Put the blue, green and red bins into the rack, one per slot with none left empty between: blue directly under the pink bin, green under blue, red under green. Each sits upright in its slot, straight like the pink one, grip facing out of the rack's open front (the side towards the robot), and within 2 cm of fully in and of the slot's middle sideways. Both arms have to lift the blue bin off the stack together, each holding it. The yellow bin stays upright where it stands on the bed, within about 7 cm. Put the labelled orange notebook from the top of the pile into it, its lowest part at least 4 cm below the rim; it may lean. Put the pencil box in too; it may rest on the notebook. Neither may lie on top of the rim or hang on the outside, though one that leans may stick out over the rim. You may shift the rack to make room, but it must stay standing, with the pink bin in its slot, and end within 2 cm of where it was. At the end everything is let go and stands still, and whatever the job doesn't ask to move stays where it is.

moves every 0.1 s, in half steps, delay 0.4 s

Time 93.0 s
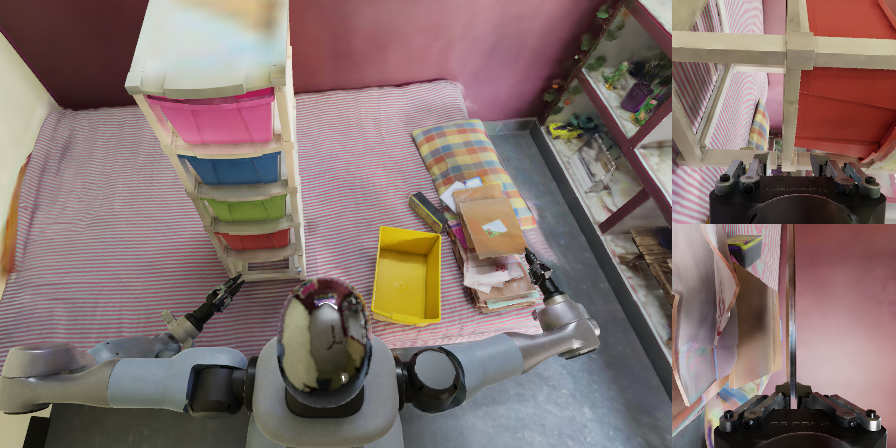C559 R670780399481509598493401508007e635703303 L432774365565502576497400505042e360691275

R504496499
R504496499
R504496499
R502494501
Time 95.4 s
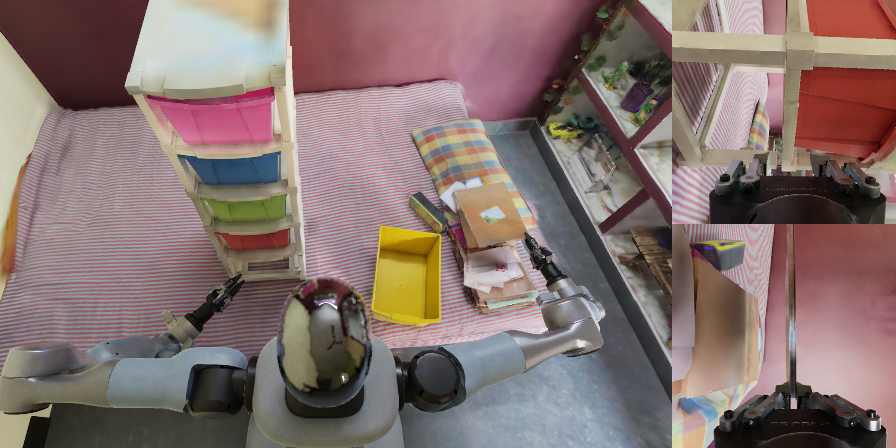C559 R666770410472510596486401506007e634698305 L432774365565502576497400505042e360691275

R427420507486464467494
R420404478491468476494
R416396456492470481494
R419394432494476487494
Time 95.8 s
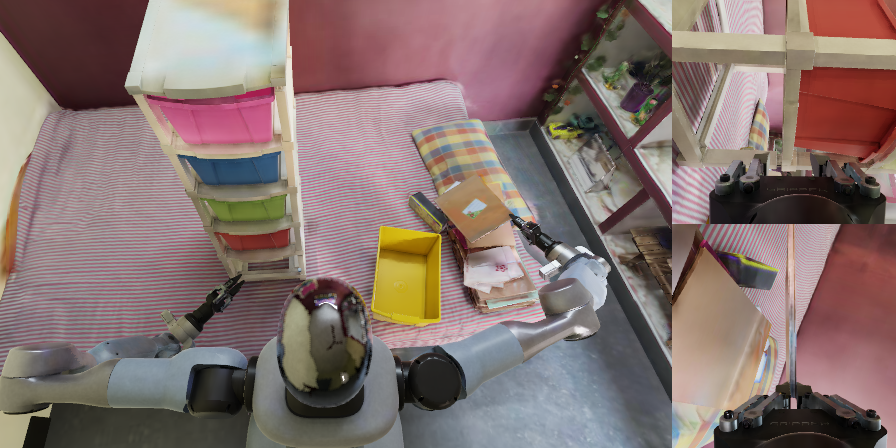C559 R655765424457532585456411511007e632691310 L432774365565502576497400505042e360691275

R423396419493480490494e483392415
R423406402488484489494e455364432
R430418392482486482494
R434440384474486476494
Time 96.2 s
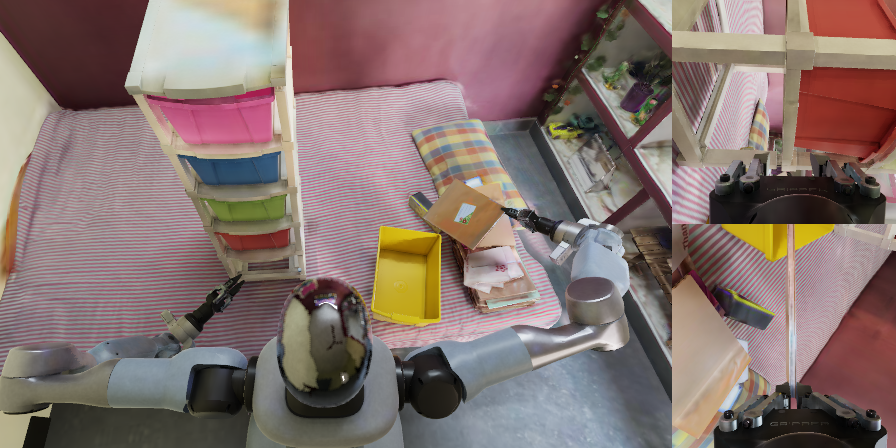C559 R640749417447549570438422508007e631672300 L432774365565502576497400505042e360691275

R435456380469486472494e386358476
R439480408469486474494e385382514
R446512431468486476494
R457560467468488483494
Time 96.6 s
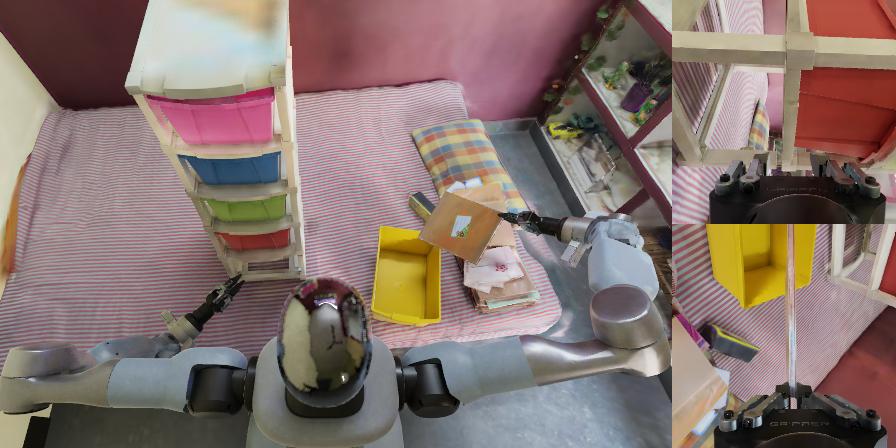C559 R627732397446562557429430508007e623648287 L432774365565502576497400505042e360691275

R463580501474488489494e457492601
R466598519477488492494e465510626
R474602525476488490494
R475602528477490492494
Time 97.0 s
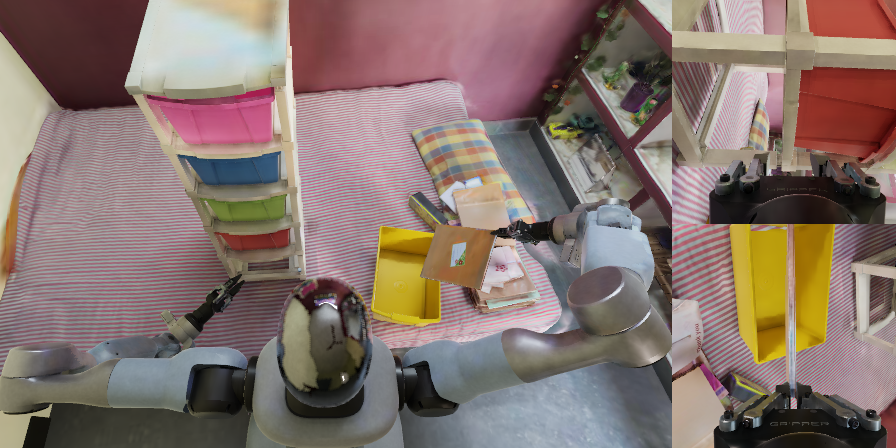C559 R616730381455581537417447514007e604628289 L432774365565502576497400505042e360691275

R474598531477490492494e465548621
R476584526481490493494e455544614
R482574522484492494494
R490556516488494495494
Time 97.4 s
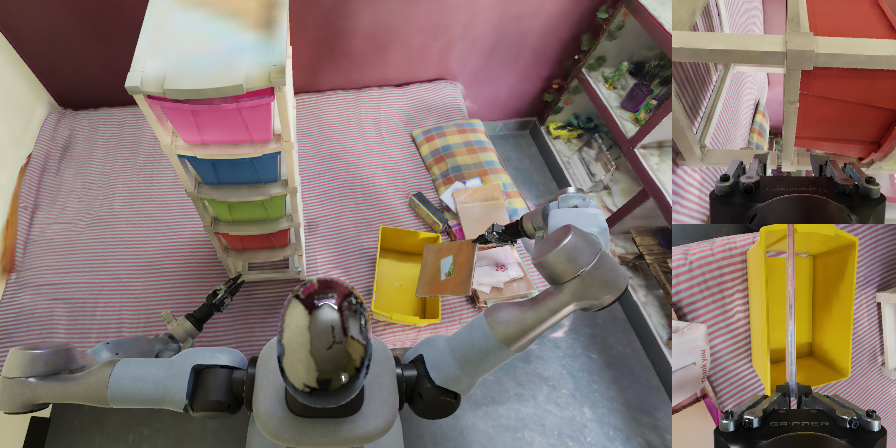C559 R609748384457588520412454515007e598631309 L432774365565502576497400505042e360691275

R491542513491496497494e460532562
R495526510495496497494e452524556
R501522504494496495494
R504512499
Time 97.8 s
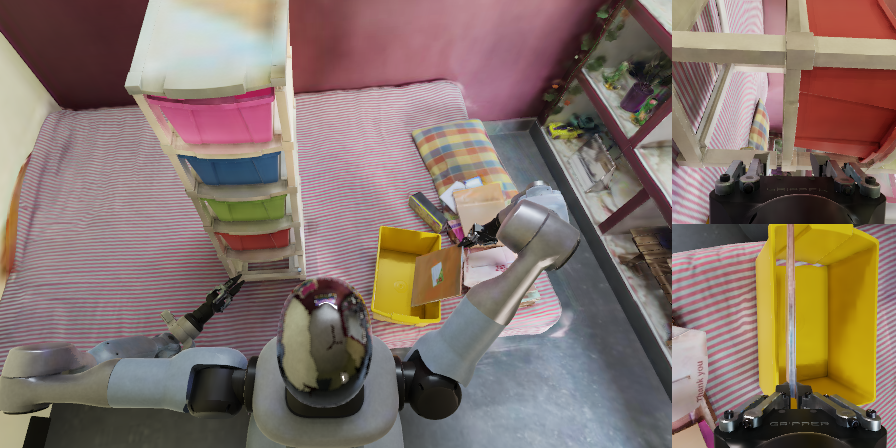C559 R605764388460591506410459516007e592639328 L432774365565502576497400505042e360691275

R501504502e487506512
Re490502509
hold
hold
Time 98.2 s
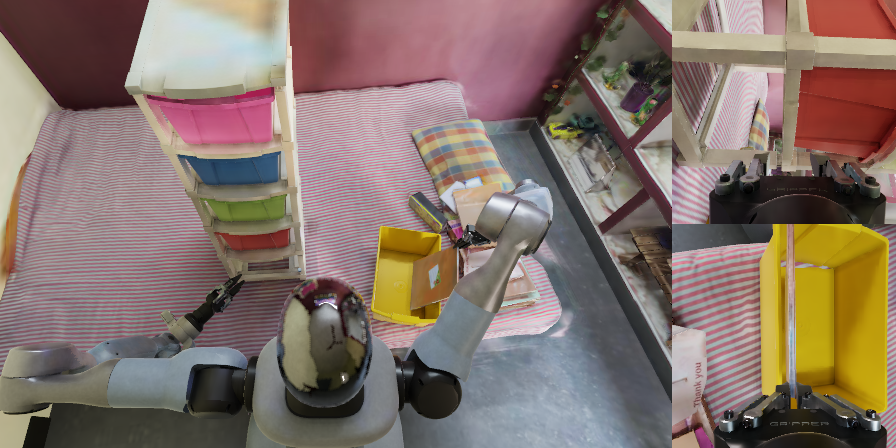C559 R603769390461592501409461515007e587644337 L432774365565502576497400505042e360691275

hold
R502500499500500500527
R502498499500500500527
R509480503502498499523e471500515
